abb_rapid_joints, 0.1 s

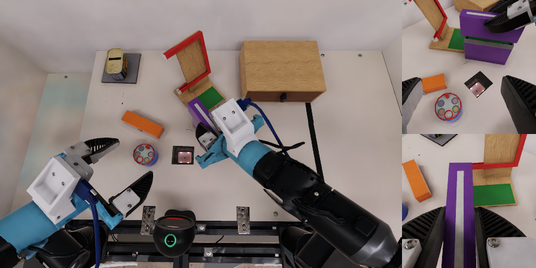R joints 42 74 -43 -18 15 23, 292 -44 158, 61 47 -64, 59 -80 -2, 30. L joints -36 38 -32 -10 34 13, 194 127 200, 62 -54 -57, -66 -75 0, 92. Camera 142 -26 585, 28 1 -96, 0 -100 -1
T_ROB_R: MoveAbsJ [41.9,73.6,-43.2,-18.0,15.1,22.7], vmax, fine, tool0;
T_ROB_R: g_MoveTo 29.7;
T_ROB_L: MoveAbsJ [-35.9,37.8,-31.6,-9.9,33.8,13.2], vmax, fine, tool0;
T_ROB_L: g_MoveTo 92.2;

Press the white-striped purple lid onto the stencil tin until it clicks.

T_ROB_R: MoveAbsJ [41.8,73.4,-42.8,-17.6,15.1,22.8], vmax, fine, tool0;
T_ROB_R: g_MoveTo 18.5;
T_ROB_L: g_MoveTo 92.9;
